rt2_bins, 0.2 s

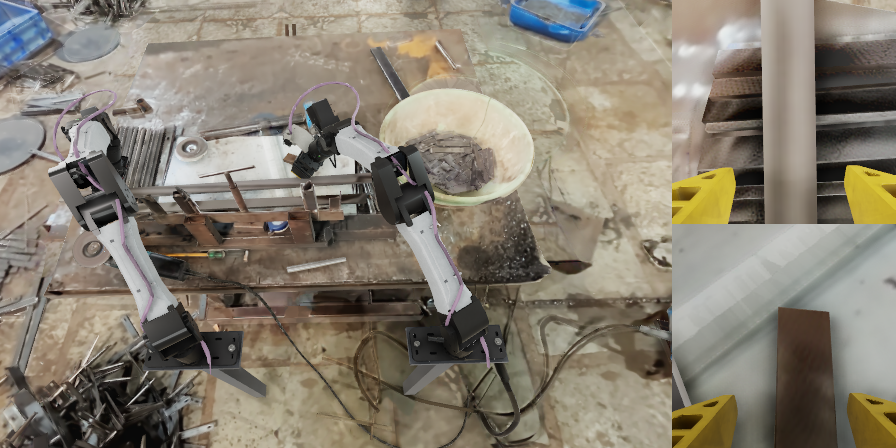R 519 64 37, 29 57 -77, 91 -40 4, 57. L 435 587 48, -4 42 -91, 100 5 -2, 57. Camera -187 -44 849, 52 1 -85, -2 -100 -3

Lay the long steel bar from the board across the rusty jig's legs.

0 114 111 136 115 137 153 98 128 127 124 128 128 128 99
